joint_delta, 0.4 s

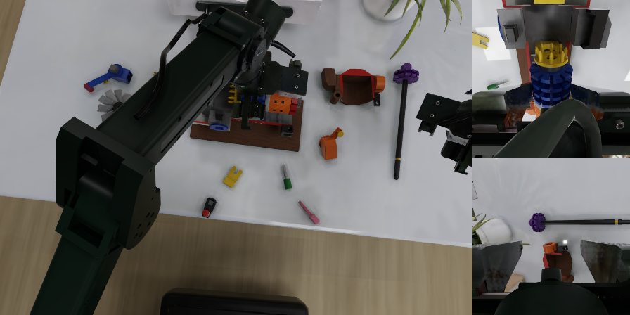R joints -15 109 67 -11 -1 -91, 455 -373 209, 54 -11 -84, -81 20 -55, 69. L joints -26 153 133 -56 7 67, 492 -6 150, 11 -20 -97, 99 -5 13, 56. Camera 207 12 773, 24 2 -97, 7 -100 0

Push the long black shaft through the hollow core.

R499504508509516512501 L500499497501494499459
